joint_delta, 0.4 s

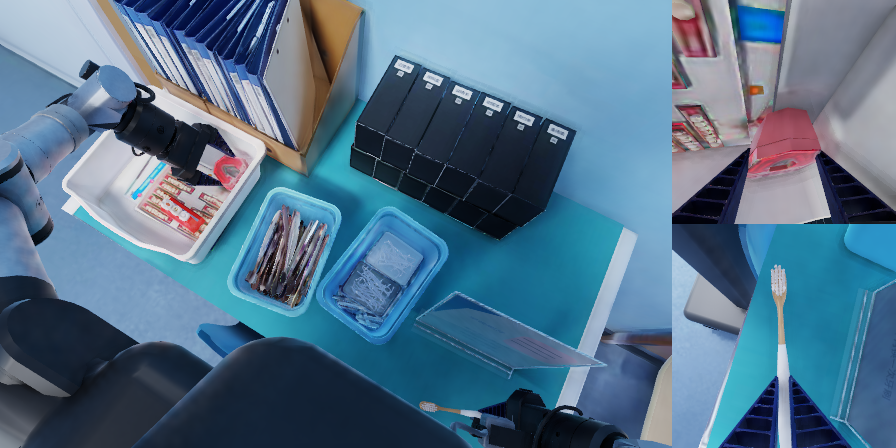R joints -21 -95 48 -123 80 -47 5, 197 -267 89, -12 44 -89, 94 33 3, 12. L joints -32 70 -45 -49 131 65 31, 375 411 48, 24 -50 -83, 97 19 16, 64. Camera 150 0 867, 27 16 -95, 50 -87 0

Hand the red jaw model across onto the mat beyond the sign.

R497483486474469505498488 L500500500500500500500459
